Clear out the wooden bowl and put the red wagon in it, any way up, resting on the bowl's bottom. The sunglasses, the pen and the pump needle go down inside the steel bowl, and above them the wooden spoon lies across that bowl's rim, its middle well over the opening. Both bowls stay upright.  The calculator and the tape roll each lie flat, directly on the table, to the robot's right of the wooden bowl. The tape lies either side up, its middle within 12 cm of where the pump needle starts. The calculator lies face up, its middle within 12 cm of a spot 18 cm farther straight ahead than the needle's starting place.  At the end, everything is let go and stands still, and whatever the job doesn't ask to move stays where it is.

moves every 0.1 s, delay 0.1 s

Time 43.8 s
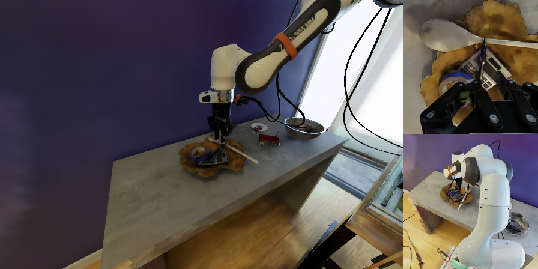C532 R519584374499600497568499427032e621461353

R499503500503501499500
R499502501
hold
hold
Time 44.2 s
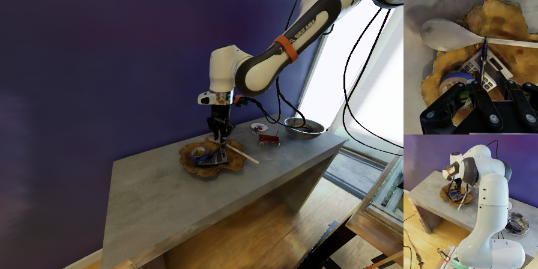C532 R518585373500600500568500427032e620462352

hold
hold
hold
hold
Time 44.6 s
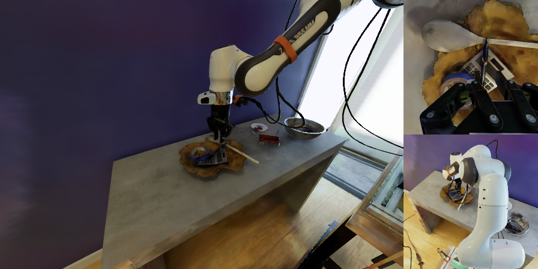C532 R518585374500600500568500426032e620462352

hold
R501508499
R501515498
R501531498
R500544498499501501500
R497543498
R494537499
